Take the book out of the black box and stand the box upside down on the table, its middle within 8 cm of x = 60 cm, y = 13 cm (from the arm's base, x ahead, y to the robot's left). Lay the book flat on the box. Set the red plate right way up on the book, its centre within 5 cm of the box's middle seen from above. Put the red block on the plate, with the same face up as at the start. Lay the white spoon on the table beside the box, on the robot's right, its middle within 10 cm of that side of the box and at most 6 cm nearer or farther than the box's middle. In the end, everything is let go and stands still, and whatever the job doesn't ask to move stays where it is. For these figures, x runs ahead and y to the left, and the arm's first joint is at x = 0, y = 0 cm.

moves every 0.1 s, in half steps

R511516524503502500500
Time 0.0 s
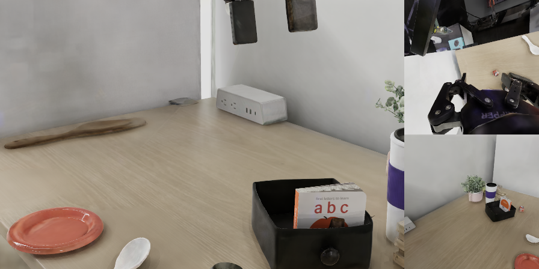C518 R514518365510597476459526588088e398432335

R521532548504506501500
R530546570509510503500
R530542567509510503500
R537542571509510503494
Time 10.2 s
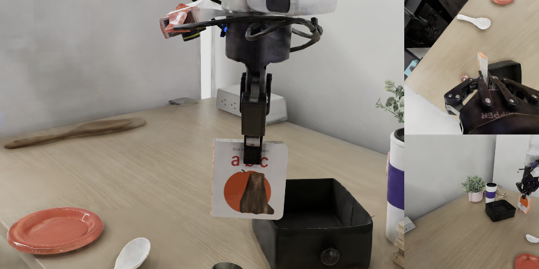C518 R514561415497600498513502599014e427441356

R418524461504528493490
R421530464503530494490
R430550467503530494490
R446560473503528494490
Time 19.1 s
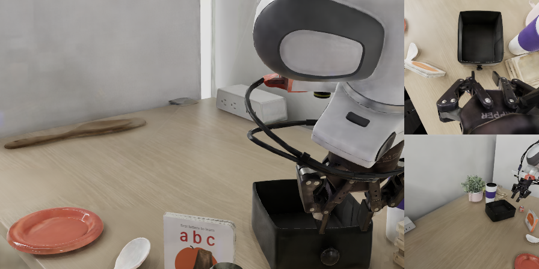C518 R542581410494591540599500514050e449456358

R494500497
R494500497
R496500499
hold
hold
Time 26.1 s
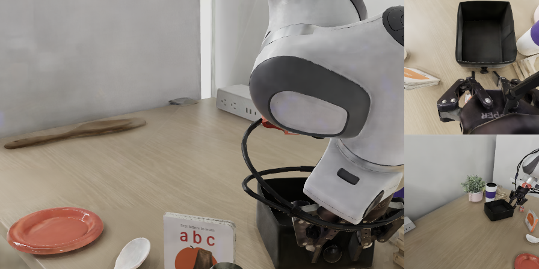C518 R541594414494588547599501511049e456463359

R502508516507500498500
R503504514507500498500
R503500511507500498500
R503496511507500498500
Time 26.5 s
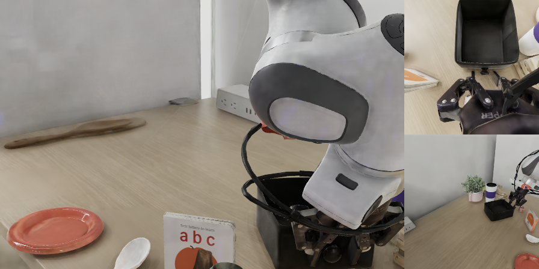C518 R541595415494588547599501511049e456464360

R503494508507500498500
R503494508507500498500
R502496507507500498500
R502498504
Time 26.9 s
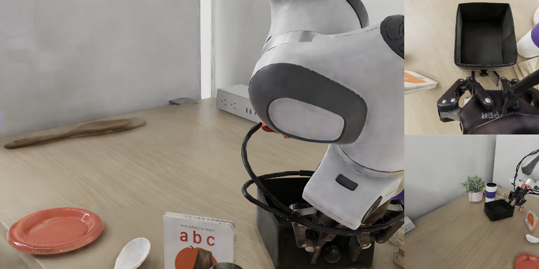C518 R541594416494587549599500511049e456464360

hold
hold
hold
hold
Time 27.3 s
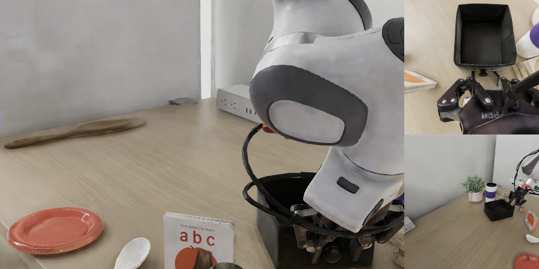C518 R541594416494586550599500511049e457464359

hold
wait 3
R499500499499500501460
R499500499499500501460
R499500499499500501460
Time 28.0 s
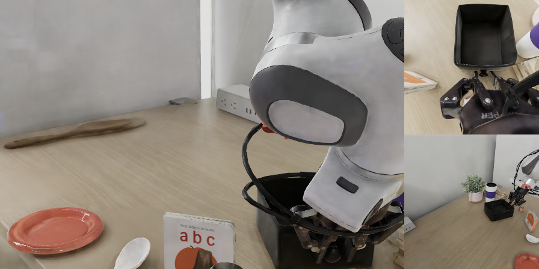C518 R541594416494586550599500511031e457464359

R499500499499500501465
R499500499499500501474
R499500499499500501476
R499500499499500501476
R499500499499500501476
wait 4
R499460499489500500490
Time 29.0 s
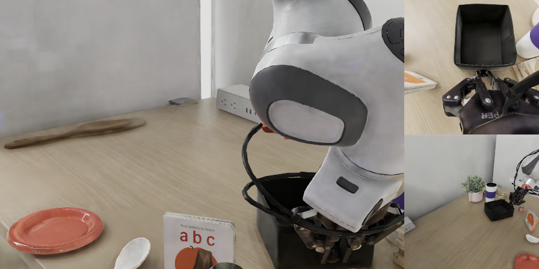C518 R542594416494587550599500511024e456463359

R500420497479500499490
R497422500480500498490
R492434503489500497490
R487458502
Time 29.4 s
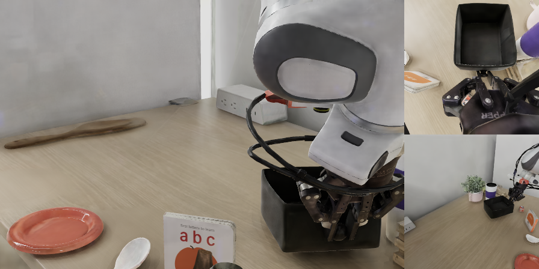C518 R543587417495590542599500511024e453461361

R486480492
R484490488
R484490491
R484488496
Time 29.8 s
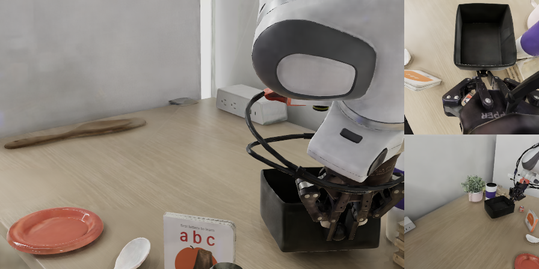C518 R542586416495591541599500511024e452460361

R489486500
R493488502
R496492502
hold
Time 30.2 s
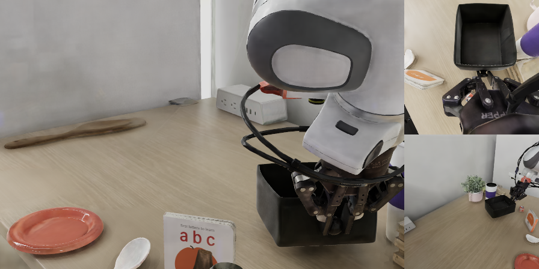C518 R541584416495591542599500511024e451458361

hold
R501506501
R503504503
R503504503
R506504503
R504504501
R504504501
R504504501
R504504501
R504504501
R504504501
R504504501
R506502503
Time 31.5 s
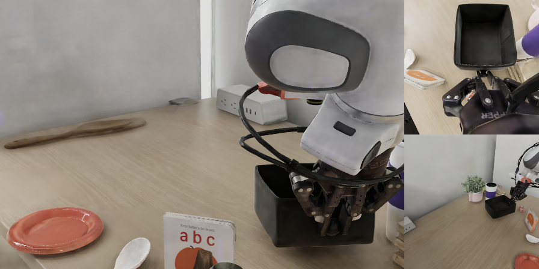C518 R541584416495591541599501512024e450458361

R506502503
R507500501
R507500501
R504500501
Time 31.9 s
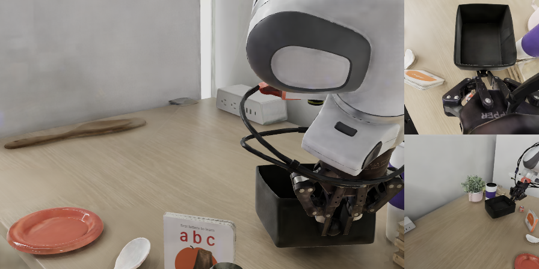C518 R541584416495591542599500512024e451458361

R490478507486496498490
R476456516469492495490
R464434526457488493490
R451416534452486493490
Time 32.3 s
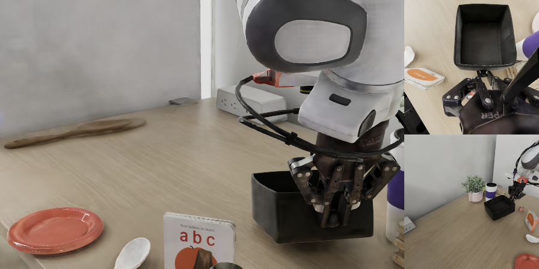C518 R540581419496596527599499516024e447457365

R444408530452486493490
R444408518450486491490
R447416510450488491490
R449422507449488490490
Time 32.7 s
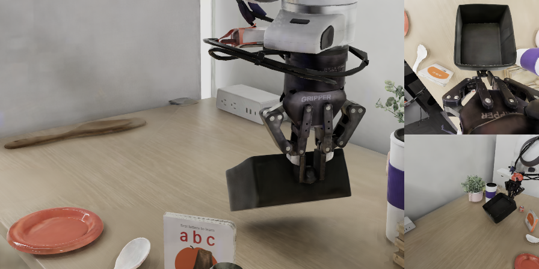C518 R533569425501600501597499525024e438453371

R451428508449488490490
R452432510449486487490
R454438511449486487490
R454440511450486486490
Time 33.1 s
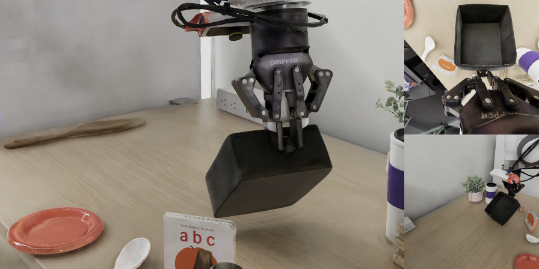C518 R526560429509597476595499533024e431452376

R458446512449488484490
R461454512450486483490
R464464515449486482490
R467470518447486480490
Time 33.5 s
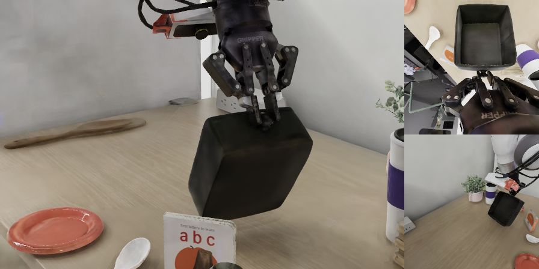C518 R519553432521587455592499540024e426454383

R468476519448486479490
R469480521448486479490
R469484521448486476490
R468488519448488476490
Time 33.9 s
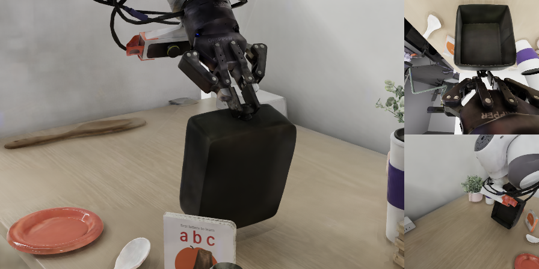C518 R514552436533572439588499547024e422458390

R468490519450488474490
R468490522450486474490
R468488522450486472490
R468484522450486472490
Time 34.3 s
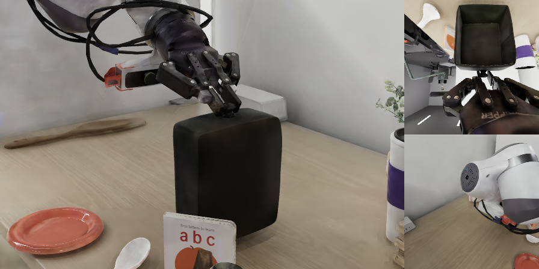C518 R508552441548548427584499555024e416467400

R467492524450488469490
R467500526451488467490
R468512528454488470490
R468522528457490470490
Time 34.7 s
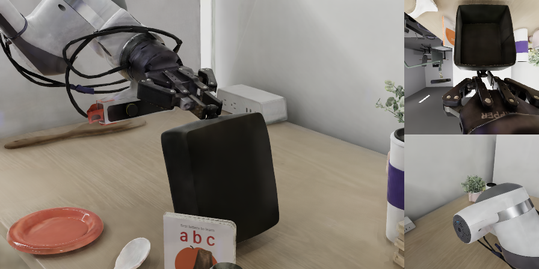C518 R503554444559527424579499561024e410477407

R470530532464494477490
R470534535473498482490
R464536546486502492490
R458546556496504502490
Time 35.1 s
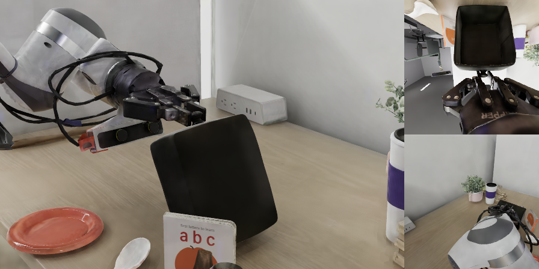C518 R497558451564508423577497564024e406491414

R467544546502504507490
R462554549512504519490
R455564551522504529490
R459562544521504531490
